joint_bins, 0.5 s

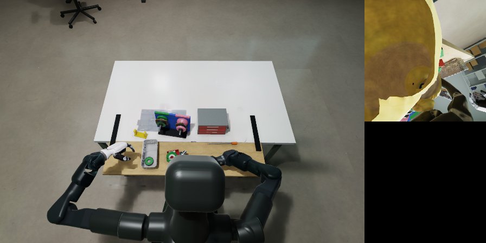R joints -57 -41 78 14 -93 -14 -64, 363 -27 61, 33 75 -57, -74 58 34, 40, tips 8 88 175, 8 147 189, -5 90 119, -23 94 124, -42 95 121. L joints -18 76 -9 -18 -11 12 -35, 368 326 175, -14 -48 -87, 97 -24 -2, 40, tips -14 106 165, -14 169 173, 1 110 113, 22 112 112, 38 116 113. Camera -89 12 1257, 53 4 -85, 4 -100 -1

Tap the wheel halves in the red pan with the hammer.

86 124 174 137 98 137 112 0 128 128 128 128 128 128 128 128 128 128 128 128 128 128 128 128 128 128 128 128 128 128 116 128 128 128 128 128 128 128 128 128 128 128 128 128 128 128
